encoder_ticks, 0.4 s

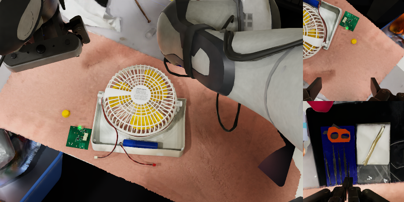R joints 39 41 -9 -97 12 137 33, 584 43 43, -1 2 -100, -18 -98 -2, 4. L joints 50 -1 -48 -147 -3 145 148, 436 319 129, -4 -2 -100, -60 80 1, 88. Camera 153 48 867, 34 8 -94, 32 -95 4
2488,2519,1941,944,2187,3609,2420,4,2620,2035,1507,372,2016,3692,3734,88

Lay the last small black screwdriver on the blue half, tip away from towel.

2483,2556,1934,995,2173,3589,2414,0,2619,1967,1519,336,1948,3707,3764,88
